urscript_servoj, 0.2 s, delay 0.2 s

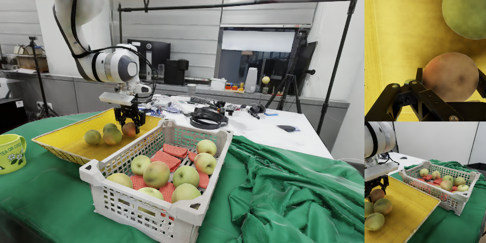R joints 16 49 1 -92 0 141 12, 659 193 42, -1 0 -100, -8 100 0, 69. Camera 93 -297 357, 86 38 -34, 42 -91 5
servoj([0.2771, 0.8548, 0.0123, -1.6081, 0.0029, 2.4608, 0.2080])
rq_move(55)

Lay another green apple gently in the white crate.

servoj([0.2761, 0.8012, 0.0122, -1.6313, 0.0045, 2.4313, 0.2109])
rq_move(170)
